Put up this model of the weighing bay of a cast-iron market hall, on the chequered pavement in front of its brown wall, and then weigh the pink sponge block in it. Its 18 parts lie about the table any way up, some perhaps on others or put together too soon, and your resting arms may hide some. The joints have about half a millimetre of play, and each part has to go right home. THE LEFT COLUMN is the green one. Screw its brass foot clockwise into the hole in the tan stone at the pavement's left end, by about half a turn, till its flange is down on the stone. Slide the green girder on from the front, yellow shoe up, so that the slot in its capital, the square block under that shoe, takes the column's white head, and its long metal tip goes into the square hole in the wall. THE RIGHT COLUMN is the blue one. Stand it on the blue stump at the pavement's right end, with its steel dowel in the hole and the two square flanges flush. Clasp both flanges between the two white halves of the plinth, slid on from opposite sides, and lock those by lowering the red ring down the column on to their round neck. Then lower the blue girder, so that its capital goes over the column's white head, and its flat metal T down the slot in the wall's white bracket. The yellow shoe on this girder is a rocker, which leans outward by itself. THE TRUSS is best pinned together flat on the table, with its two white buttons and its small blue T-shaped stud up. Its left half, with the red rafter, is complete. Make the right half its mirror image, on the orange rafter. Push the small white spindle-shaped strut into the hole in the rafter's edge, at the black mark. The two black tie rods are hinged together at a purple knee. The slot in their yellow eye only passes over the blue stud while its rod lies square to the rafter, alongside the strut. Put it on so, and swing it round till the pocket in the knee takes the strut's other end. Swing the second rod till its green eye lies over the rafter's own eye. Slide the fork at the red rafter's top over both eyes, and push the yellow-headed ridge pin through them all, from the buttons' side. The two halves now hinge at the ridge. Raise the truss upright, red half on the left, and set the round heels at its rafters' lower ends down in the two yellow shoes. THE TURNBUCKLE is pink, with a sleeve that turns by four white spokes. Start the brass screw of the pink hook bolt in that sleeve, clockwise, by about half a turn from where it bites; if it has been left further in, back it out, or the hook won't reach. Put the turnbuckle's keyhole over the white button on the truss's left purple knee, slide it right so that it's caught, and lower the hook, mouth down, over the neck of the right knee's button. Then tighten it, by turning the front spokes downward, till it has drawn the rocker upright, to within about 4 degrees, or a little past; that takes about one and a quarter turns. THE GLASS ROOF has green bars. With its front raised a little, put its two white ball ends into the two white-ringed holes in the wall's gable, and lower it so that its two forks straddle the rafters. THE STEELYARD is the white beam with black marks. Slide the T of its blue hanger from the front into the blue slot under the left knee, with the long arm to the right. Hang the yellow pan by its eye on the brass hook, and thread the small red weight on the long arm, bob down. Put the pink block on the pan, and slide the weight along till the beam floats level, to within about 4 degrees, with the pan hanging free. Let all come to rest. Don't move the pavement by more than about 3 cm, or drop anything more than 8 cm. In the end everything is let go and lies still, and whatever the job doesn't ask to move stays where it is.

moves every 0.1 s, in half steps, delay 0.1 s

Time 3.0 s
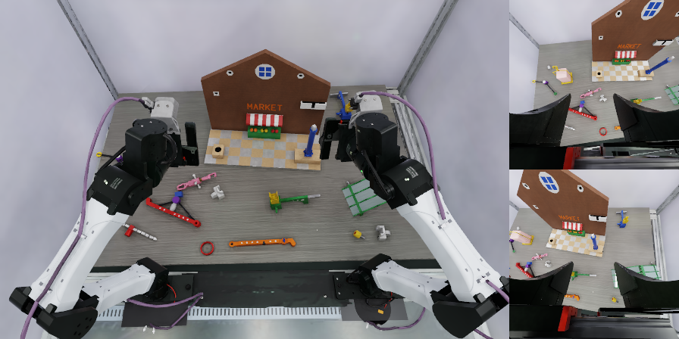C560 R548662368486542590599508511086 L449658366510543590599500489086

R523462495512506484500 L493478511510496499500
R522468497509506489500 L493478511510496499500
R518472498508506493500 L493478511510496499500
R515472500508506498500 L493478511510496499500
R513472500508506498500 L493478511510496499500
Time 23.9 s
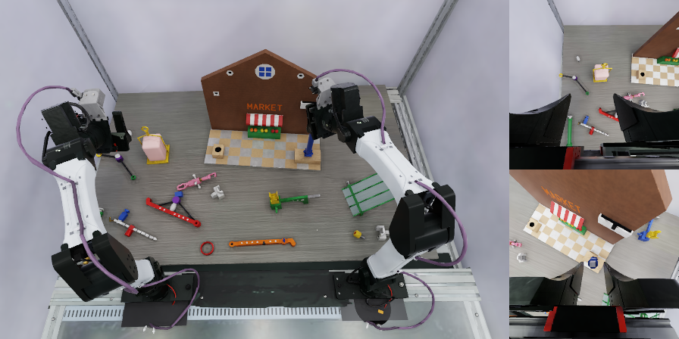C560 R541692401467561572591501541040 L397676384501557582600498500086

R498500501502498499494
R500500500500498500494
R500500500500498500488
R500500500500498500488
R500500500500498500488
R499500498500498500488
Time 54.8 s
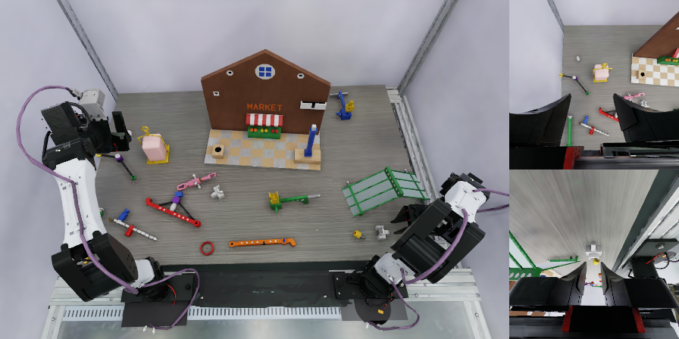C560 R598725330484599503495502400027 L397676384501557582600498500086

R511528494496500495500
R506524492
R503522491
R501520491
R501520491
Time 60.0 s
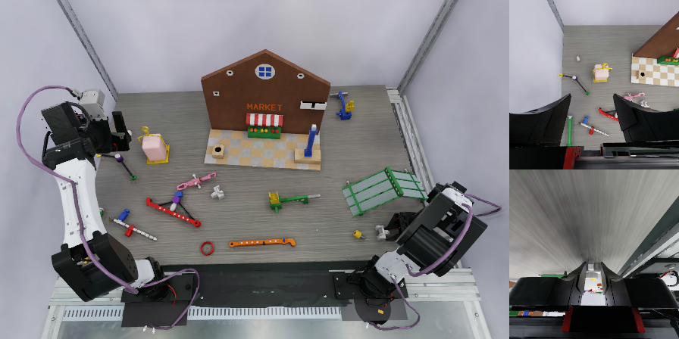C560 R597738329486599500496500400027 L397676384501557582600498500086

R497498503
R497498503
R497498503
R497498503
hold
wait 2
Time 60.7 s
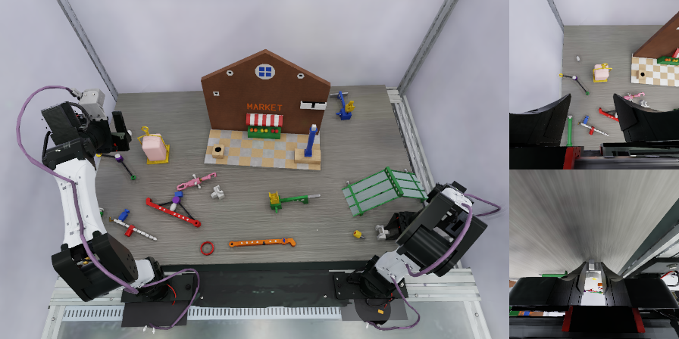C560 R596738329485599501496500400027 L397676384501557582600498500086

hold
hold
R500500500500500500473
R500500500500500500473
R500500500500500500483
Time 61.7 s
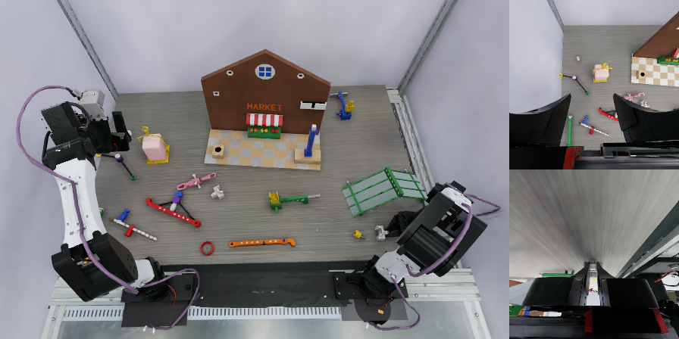C560 R596738330485599501496501400010 L397676384501557582600498500086

R501462497
R501426497
R500392506
R498370513
R478394530
R457426543494502506491
R449454550492504509491
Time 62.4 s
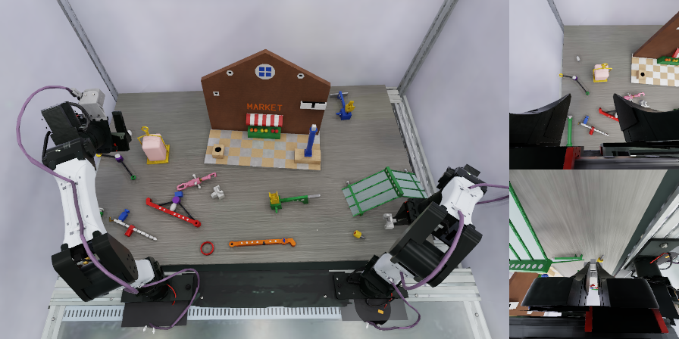C560 R597721335488599504498504400010 L397676384501557582600498500086

R454464559492508507491
R461468569495512504491
R466470572497512503491
R466472576499510503491
R466474578499512503491
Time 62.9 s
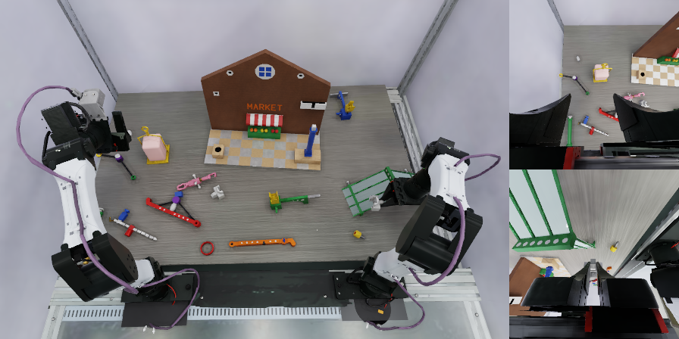C560 R588715347485599501499501400010 L397676384501557582600498500086

R468476576498510501491
R464482579499510503491
R465486581499510503491
R468490576499510503491
R466494578498510501491
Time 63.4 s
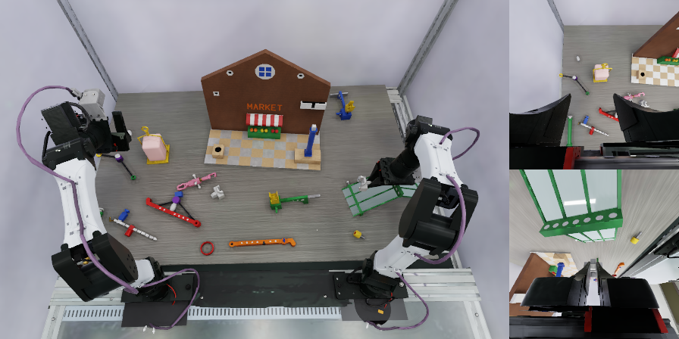C560 R580713362484599501497501400010 L397676384501557582600498500086

R465498581500510500491
R468500577500508500491
R467508580500508500491
R468512584503508501491
R469512581503508501491
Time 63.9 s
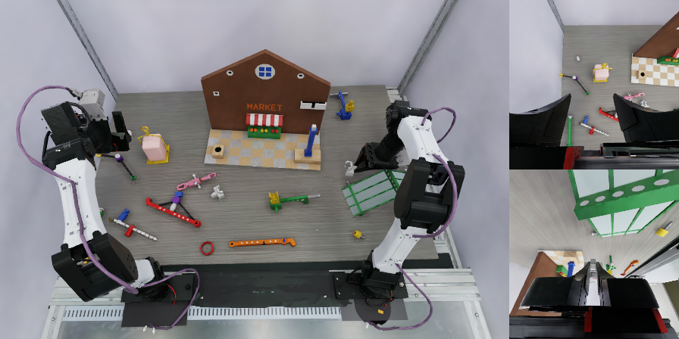C560 R573715376484599499495499400010 L397676384501557582600498500086

R468512584503506501491
R467512586504506501491
R470510583504506501491
R467516567504506501491
R467516555503506501491
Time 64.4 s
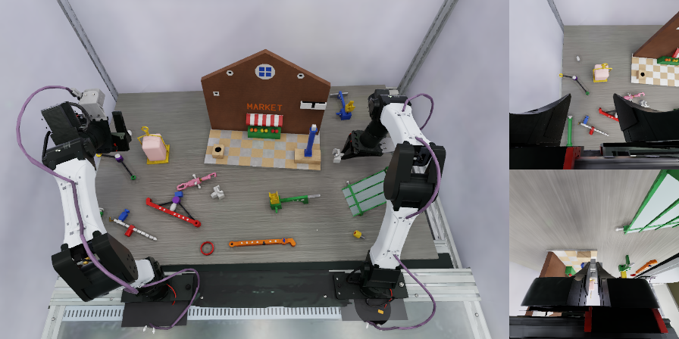C560 R566720391483599499493498400010 L397676384501557582600498500086

R476510537
R477510533
R479510526506504500491
R484506522506504500491
R483508520
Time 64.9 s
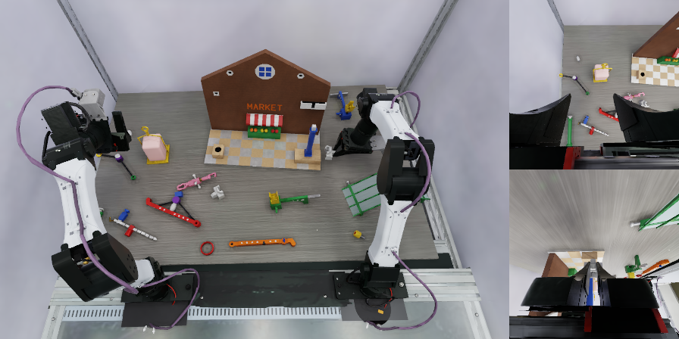C560 R561724395483599499492498400010 L397676384501557582600498500086

R485514513
R485518511
R490516507
R489516506
R489518506
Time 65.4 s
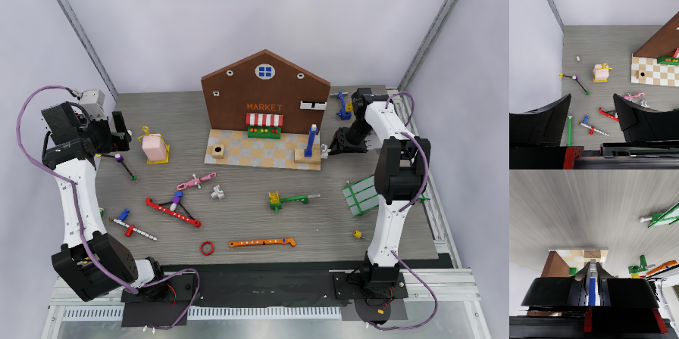C560 R558725397483599501491500400010 L397676384501557582600498500086

R489520504
R487520504
R490516503
R495512504
R499508503
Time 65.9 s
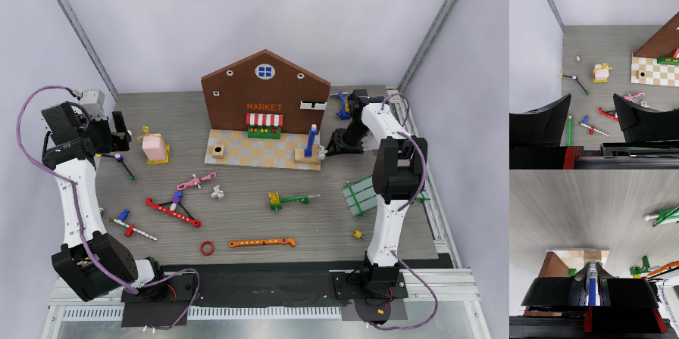C560 R556727397483599501491500400010 L397676384501557582600498500086

R501508504
R501506502
R501506502
R501506502
R501508502
R501506502
R501506502
R501506502
R501506502
R501506502
R501506502
R501504502
R501504502
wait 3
R498504501
R496504501499500498491
R492504501499500496491
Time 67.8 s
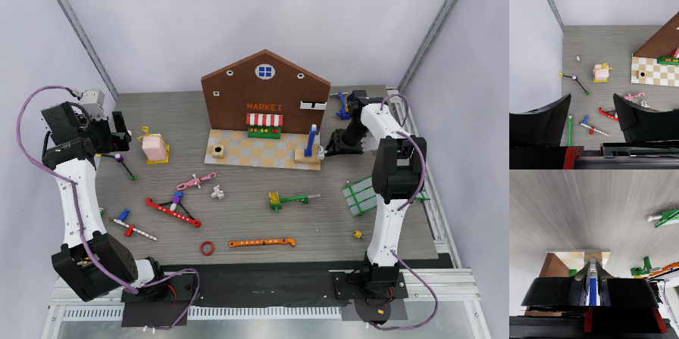C560 R556728398483599501490500400010 L397676384501557582600498500086

R490504501
R490502501
R492500502501500496491
R495498504500500494491
R496500506502500493491
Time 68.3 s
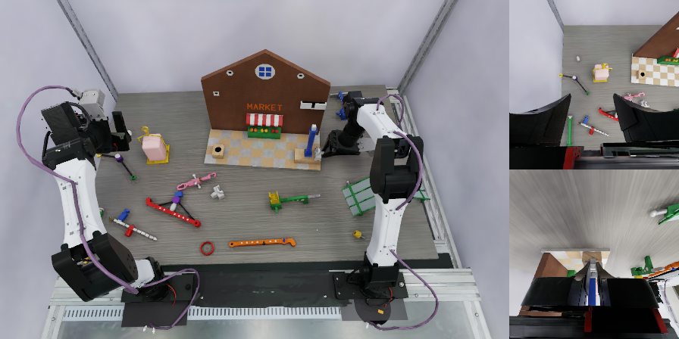C560 R553729397483599500491498400010 L397676384501557582600498500086

R499500504502500493491
R504496507502502493491
R509496508502502493491
R509496508502502493491
R509496508502500493491
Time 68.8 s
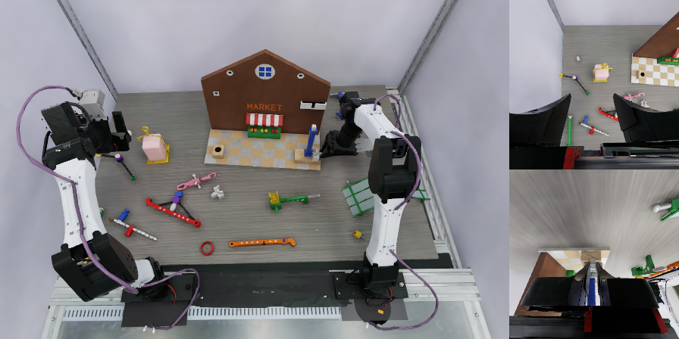C560 R552729397483599499491498400010 L397676384501557582600498500086

R509496508502500493491
R509496508502500493491
R509496508502500493491
R509496508502500493491
R508496506
R507496502
R504496501
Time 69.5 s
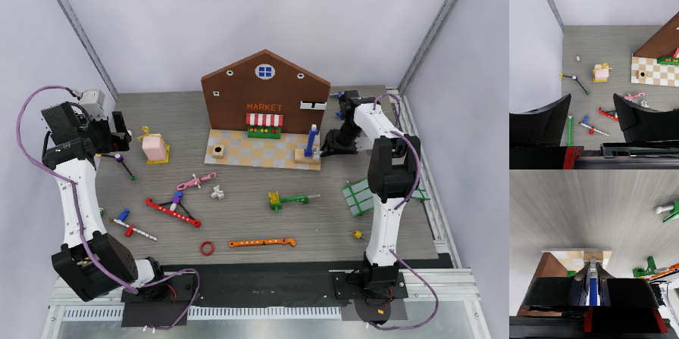C560 R552729399486599500491499400010 L397676384501557582600498500086

R502496499
R501496497
hold
hold
hold
R499496498
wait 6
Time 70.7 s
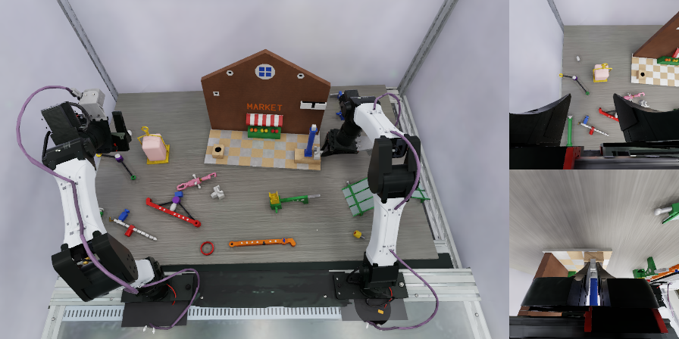C560 R553729399487599500491499400010 L397676384501557582600498500086

hold
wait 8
R501496502
hold
hold
hold
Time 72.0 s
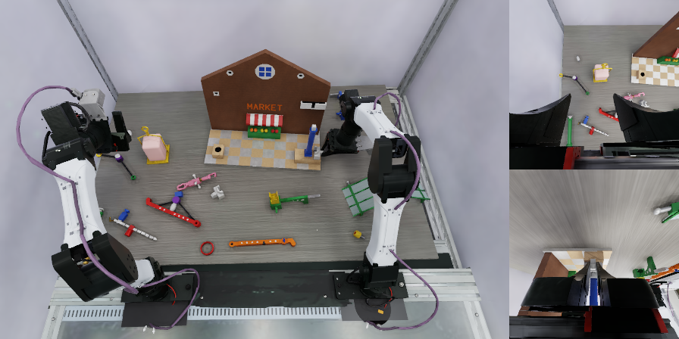C560 R553729399487599501491499400010 L397676384501557582600498500086

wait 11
R496502499
R493504498499498498491
R495504497
R496504499
R497504499
hold
hold
hold
hold
hold
hold
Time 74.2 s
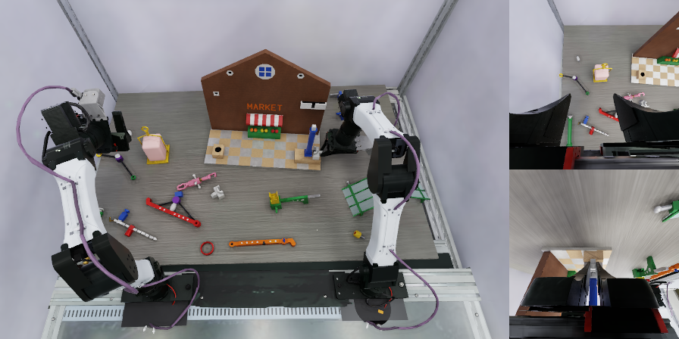C560 R552729398487599500491499400010 L397676384501557582600498500086

hold
R503504501
hold
hold
R502502499500500500514
hold
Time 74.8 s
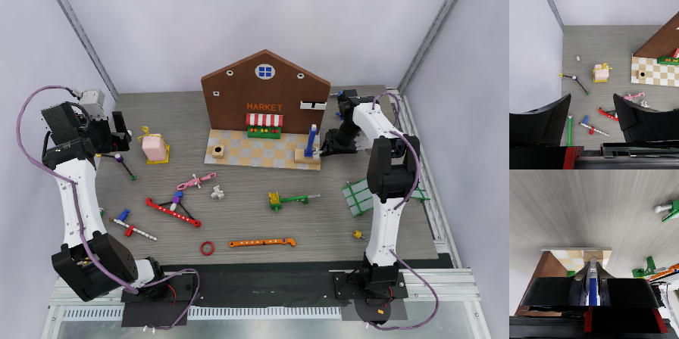C560 R552729398487599500491499400010 L397676384501557582600498500086

hold
R502502499500500500491
R502502499500500500490
R502502499500500500492
hold
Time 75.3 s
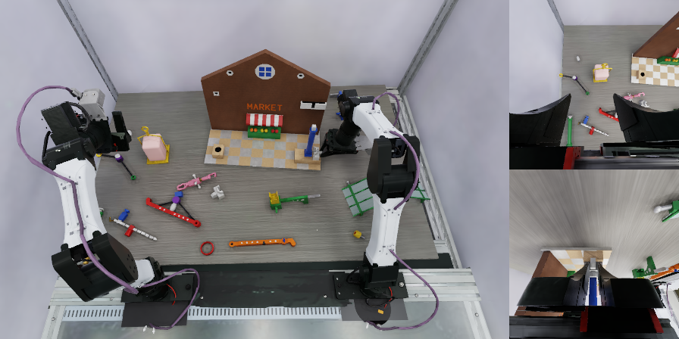C560 R552729398487599500491499400013 L397676384501557582600498500086

hold
R499502498
R497502499
R495502497
R493502498
R493502498
R491502499
R491502499
R491502499
R490502501
R490502501
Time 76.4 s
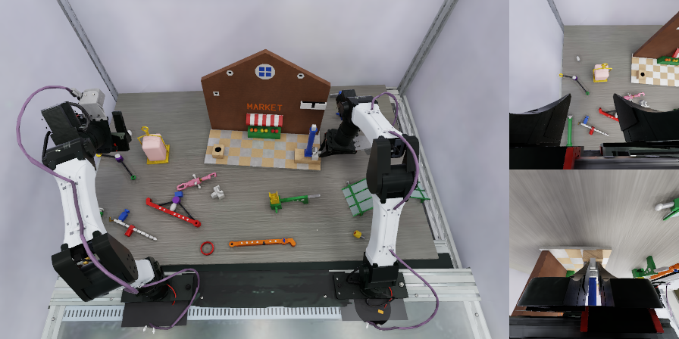C560 R551729398487599500492499400013 L397676384501557582600498500086

R490502501
R490502503
R490502503
R490502503
R490502503
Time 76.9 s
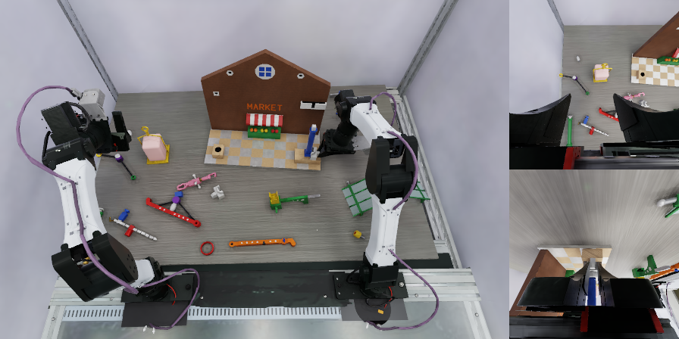C560 R550729398487599500492499400013 L397676384501557582600498500086

R490502503
R491502505
R491502505
R489502506
R489502506
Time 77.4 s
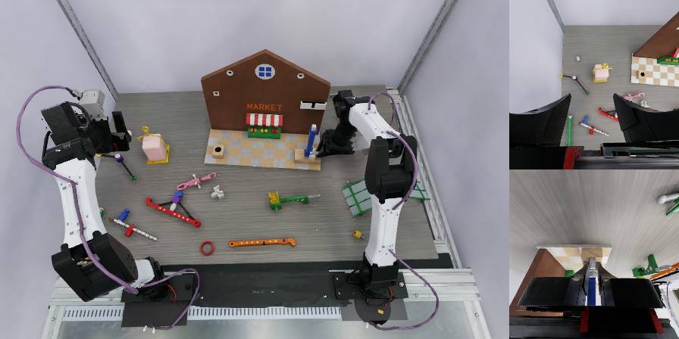C560 R549729398487599500492499400013 L397676384501557582600498500086

R487502506
R485502507
R487502506
R487502506
R491502505
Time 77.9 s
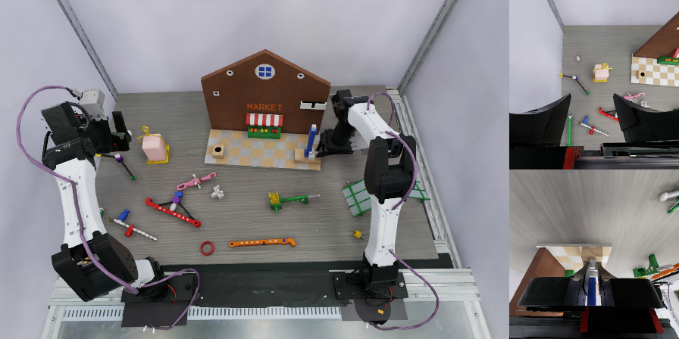C560 R549729398488599500492499400013 L397676384501557582600498500086

R491504505
R491504505
R491504505
R490504503
R490504503
R490504503
R490504503
R492504502
R492502502
R496502501
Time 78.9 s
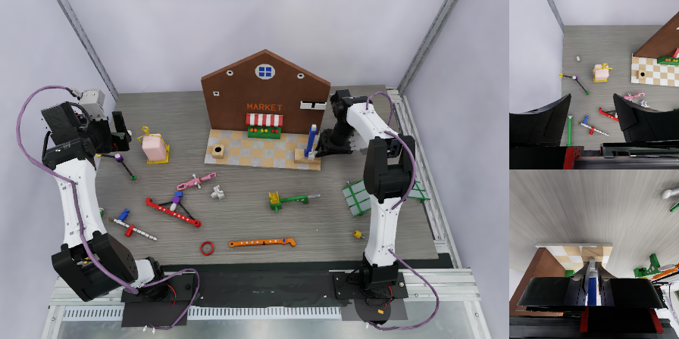C560 R548729398488599500491499400013 L397676384501557582600498500086

R496500501
R494500502
R496500501
R494500502
R494500502
R496498501
R496498501
R496498501
R496498501
R500502500
R505504496
R507504496
R507504496
R505504496
R504504494
R504504494
R504504494
R504504494
R504504494
R504504494
R503500495
R503498495
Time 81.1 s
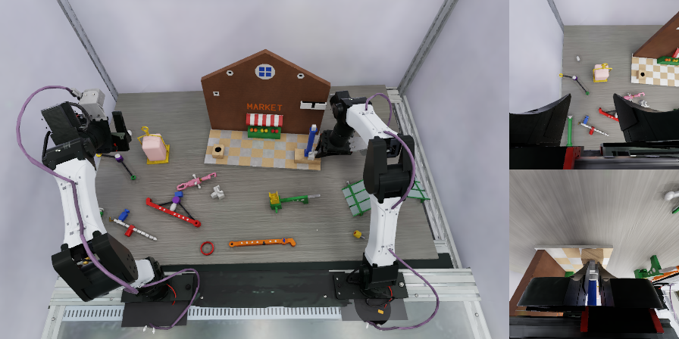C560 R548730398488599500491499400013 L397676384501557582600498500086

R503496495
R503496495
R503496495
R503496495
R503496495
R503498497500500500513
R504502499500500500513
R504502501500500500510
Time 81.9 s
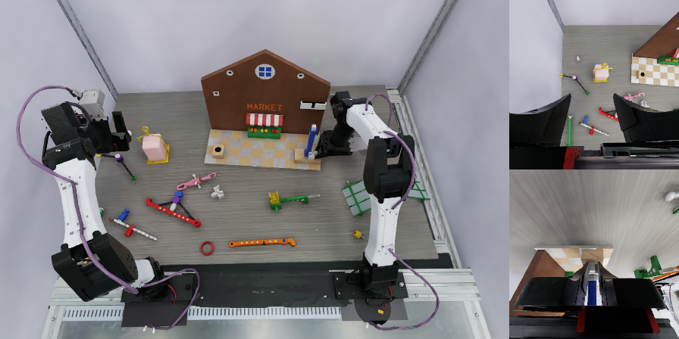C560 R548730398488599500491499400020 L397676384501557582600498500086

hold
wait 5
R516484499
R530466497
R543448497
R547432497
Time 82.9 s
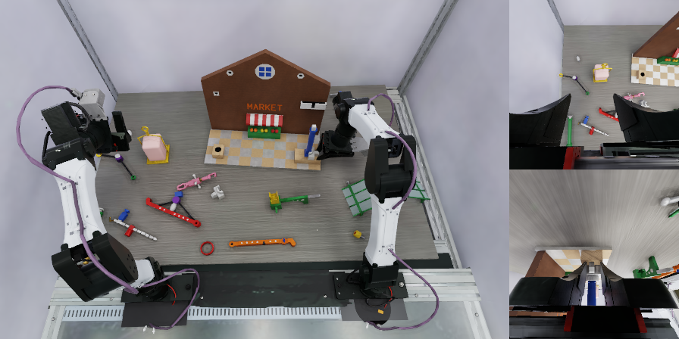C560 R550730398487599499492498400025 L397676384501557582600498500086

R532434502
R514444504506498500500
R501458502506498500500
R497466503506498498500
R496468508506498500500
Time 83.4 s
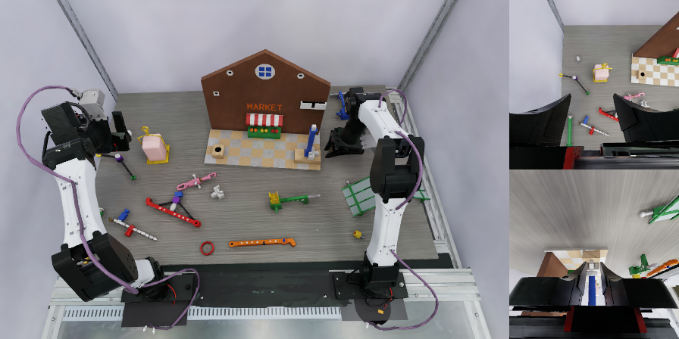C560 R556726397487599497491496400025 L397676384501557582600498500086

R496468508508500499500
R497468509508500499500
R497470509508500499500
R497470509508500499500
R497470509508500499500
R497470509508500499500
R497470509508500499500
R497472509508500499500
R497478509
